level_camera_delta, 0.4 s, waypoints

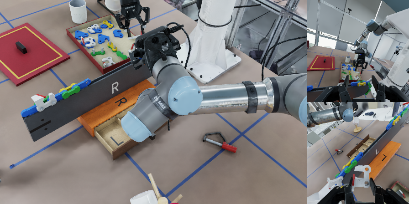R -20 693 955, 24 76 -60, -94 33 5, 52. L 17 539 714, -27 23 93, 89 -31 34, 69. Camera 904, 5 75 66, 100 -7 0

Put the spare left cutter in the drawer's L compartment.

R501485491494497500460 L500500500
